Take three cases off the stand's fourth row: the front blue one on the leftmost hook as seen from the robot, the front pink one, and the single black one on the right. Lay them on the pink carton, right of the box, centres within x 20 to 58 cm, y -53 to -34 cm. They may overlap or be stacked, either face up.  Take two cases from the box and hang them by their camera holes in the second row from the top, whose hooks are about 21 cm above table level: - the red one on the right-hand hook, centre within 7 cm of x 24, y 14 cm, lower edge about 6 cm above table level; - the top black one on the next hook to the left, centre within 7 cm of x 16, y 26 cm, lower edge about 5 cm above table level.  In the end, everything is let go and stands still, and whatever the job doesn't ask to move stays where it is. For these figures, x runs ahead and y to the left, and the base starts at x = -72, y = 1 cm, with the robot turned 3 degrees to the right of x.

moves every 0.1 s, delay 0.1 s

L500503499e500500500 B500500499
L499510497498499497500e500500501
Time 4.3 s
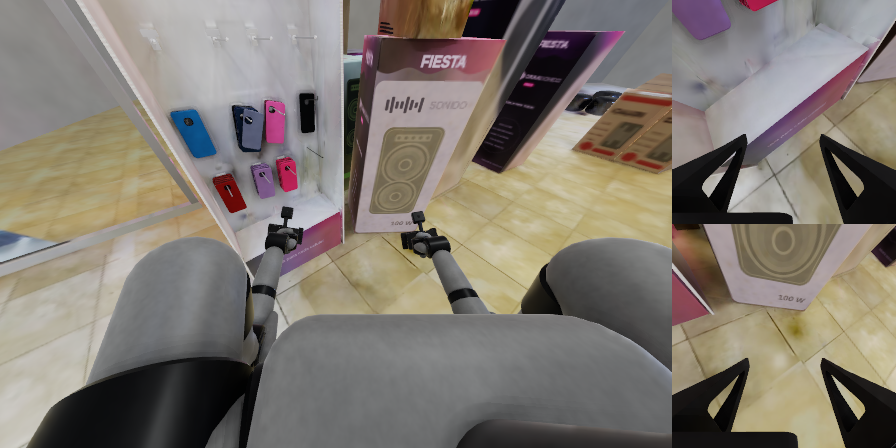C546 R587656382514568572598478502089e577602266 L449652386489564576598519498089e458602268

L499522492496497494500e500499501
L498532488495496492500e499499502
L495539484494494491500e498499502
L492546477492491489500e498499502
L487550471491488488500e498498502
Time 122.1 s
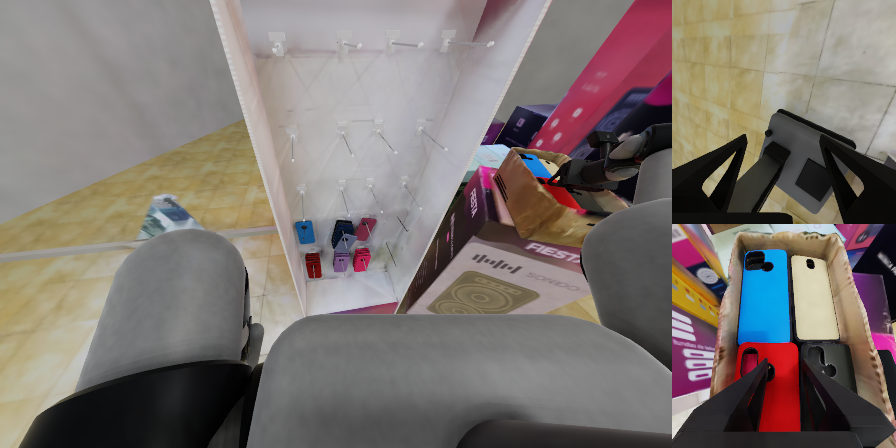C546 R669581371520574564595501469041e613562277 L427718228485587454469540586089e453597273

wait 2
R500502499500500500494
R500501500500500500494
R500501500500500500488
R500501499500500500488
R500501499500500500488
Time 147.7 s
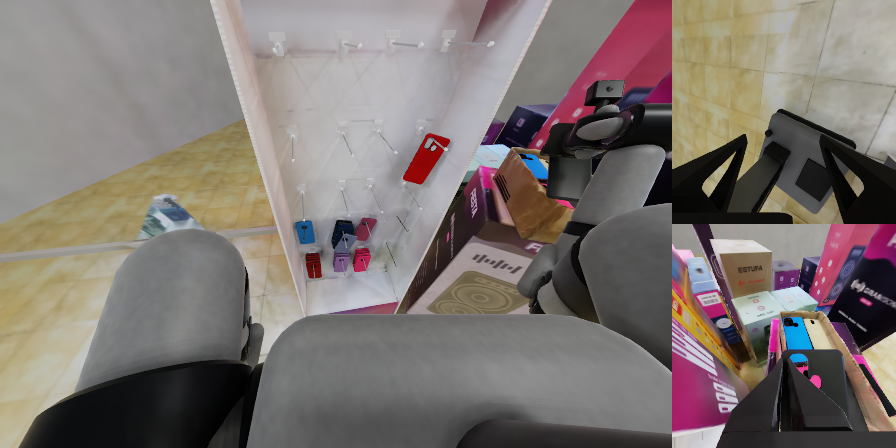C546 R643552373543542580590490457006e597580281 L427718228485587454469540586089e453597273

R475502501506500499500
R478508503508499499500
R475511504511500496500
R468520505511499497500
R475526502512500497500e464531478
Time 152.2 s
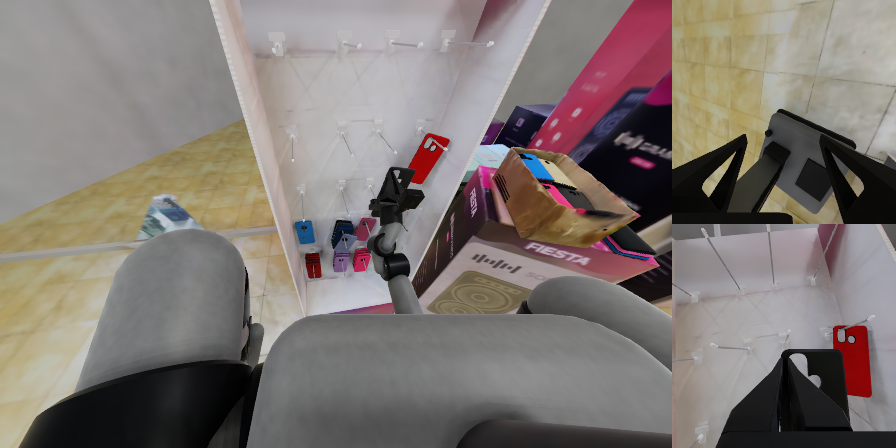C546 R538566363503443582598519510006e552610243 L427718228485587454469540586089e453597273

R493493498503499500500
R493494498503499500500
R496494499e507499505 Le501500500
R495495500
R495494499502499500500
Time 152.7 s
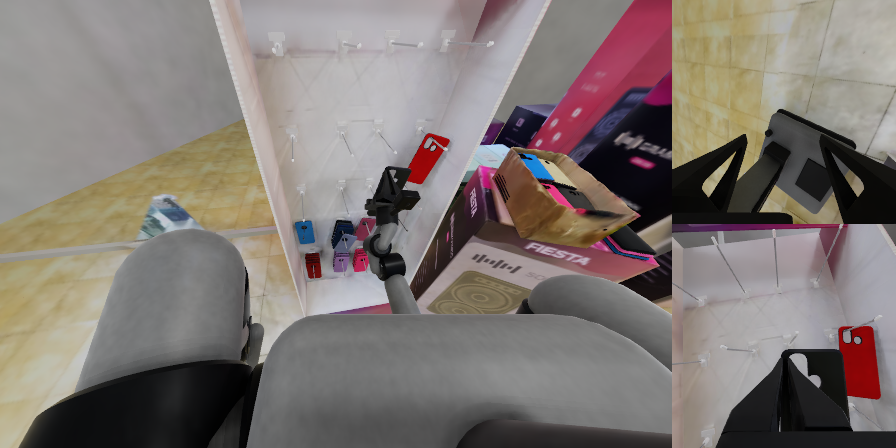C546 R535565363502441581597519511006e553610244 L427718228485587454469540586089e453597273

R497497500
R500497500
R500496500
R500496500
R500496500
R500496500
R500496500
R500497500
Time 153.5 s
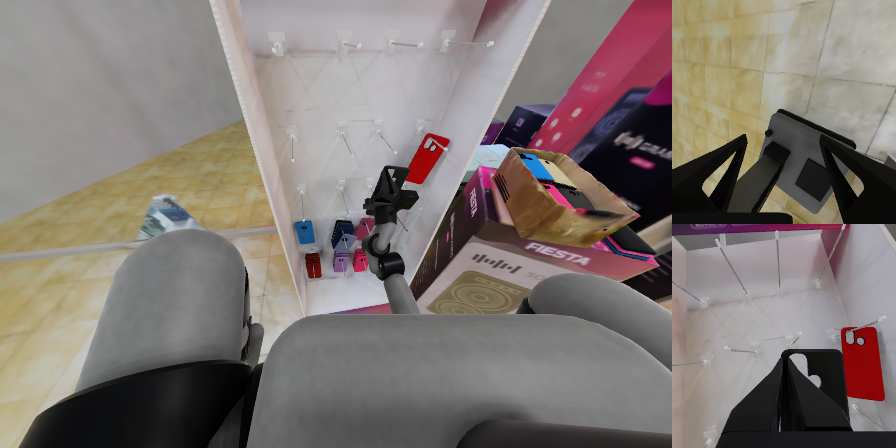C546 R534564362502440580597519512006e553610245 L427718228485587454469540586089e453597273

R500498500
hold
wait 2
R504486504501502499500
R508473509501505499500
R509472512501505500500
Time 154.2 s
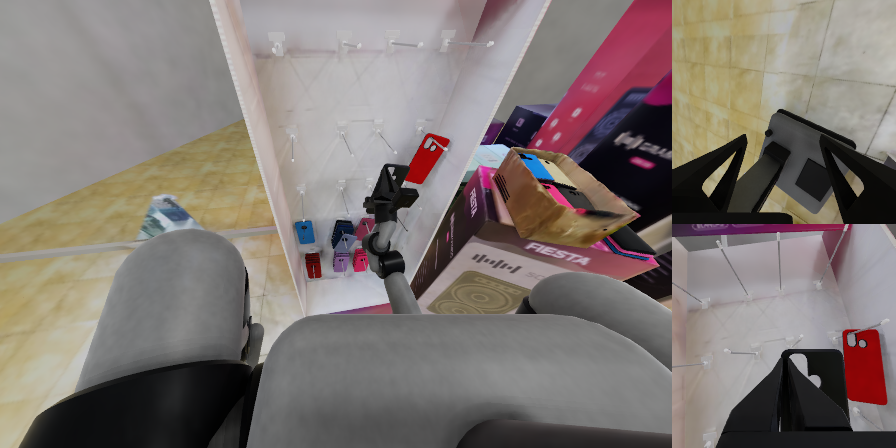C546 R535562363502440580598518512006e553610246 L427718228485587454469540586089e453597273

R508476512502504501500
R504491514
R501498514
R499503515
R500501515
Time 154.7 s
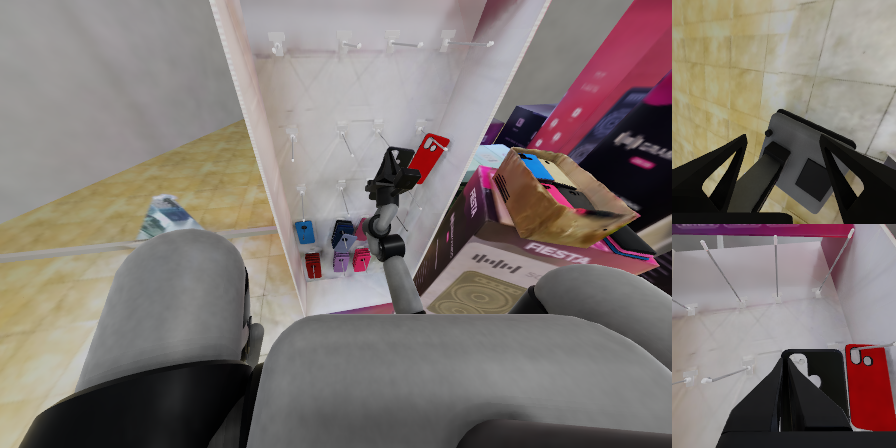C546 R536555370505439579598518508006e551608254 L427718228485587454469540586089e453597273

R500498519501500500500
R499499522501498500500
R497499525500497500500e486493518
R497498523500497500500e486493517
R498497517500497501500
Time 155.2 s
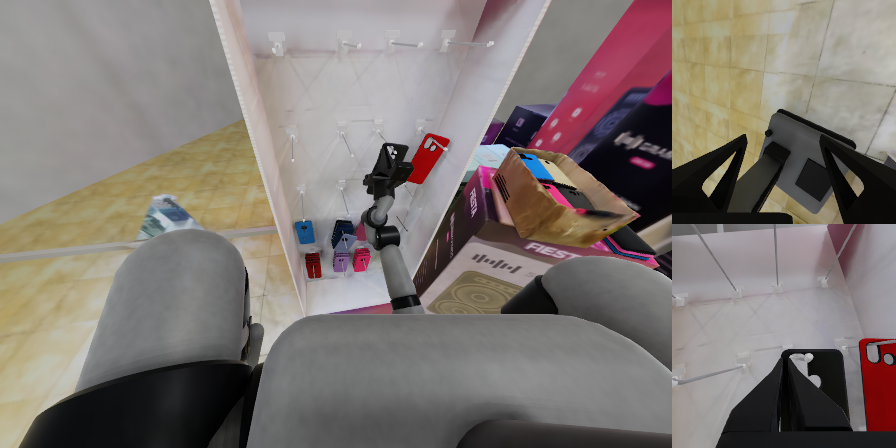C546 R535556380502439579598517510006e548606262 L427718228485587454469540586089e453597273

R499497514
R499500513e486495509
R499499512500498500500e484495507
R500498508
R500502505
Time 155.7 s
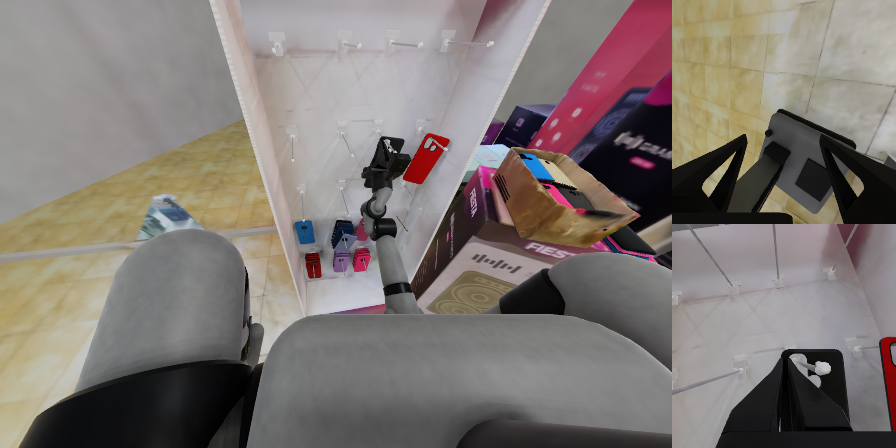C546 R534555387500438579597518514006e544604267 L427718228485587454469540586089e453597273

R499503506
R499500507
R499498508
R499498507e490495506
R500498504e491496503
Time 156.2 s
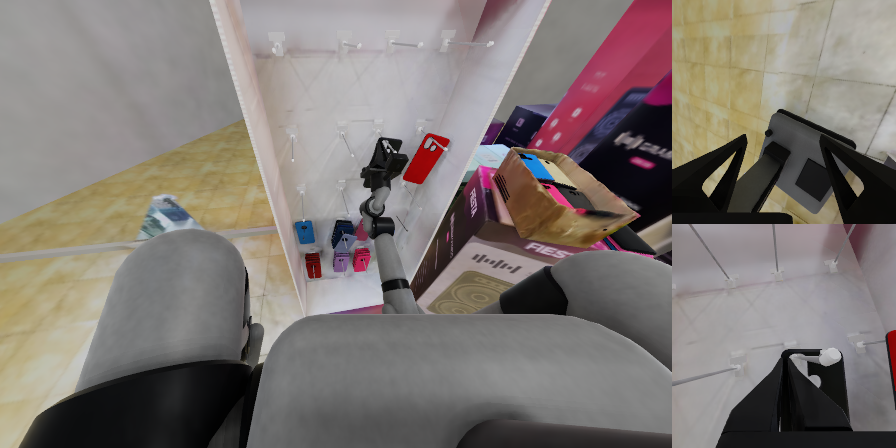C546 R534557390500439579597518514006e543603269 L427718228485587454469540586089e453597273

hold
R500502500
R500503500
R500503500
R500502500
R499501501
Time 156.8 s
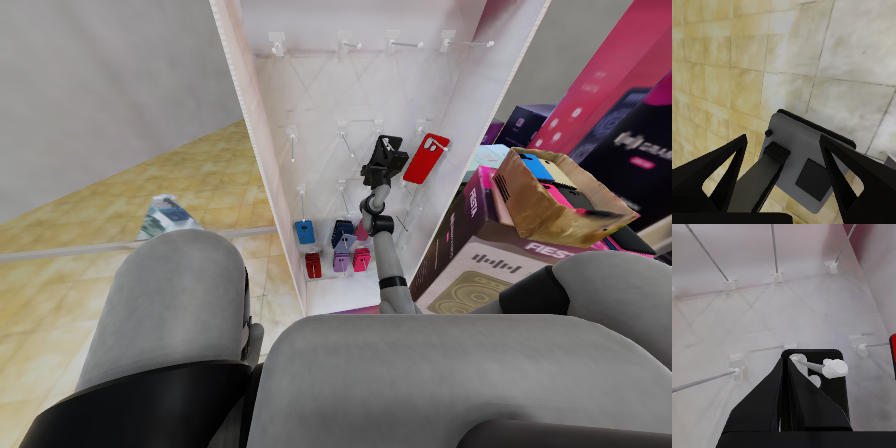C546 R534556390500438579597518514006e541602270 L427718228485587454469540586089e453597273

R499501501
hold
hold
R500498500
R500498500501500500514
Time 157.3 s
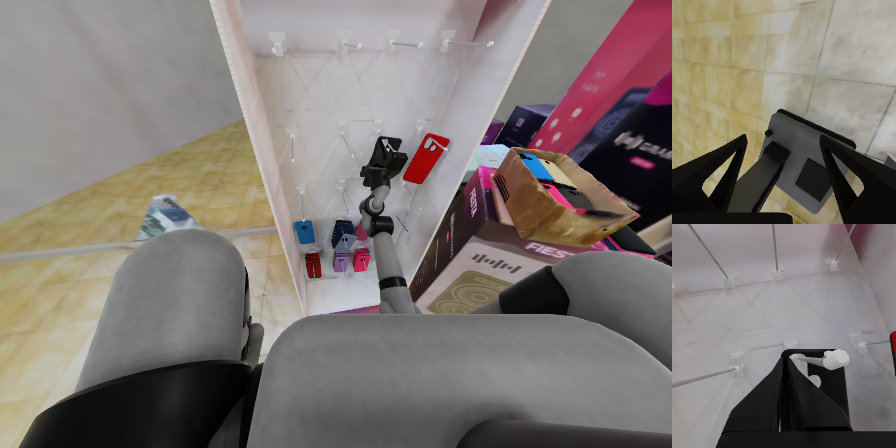C546 R534557390500439579597518514006e541602270 L427718228485587454469540586089e453597273

R500498500501500500508
hold
hold
hold
hold
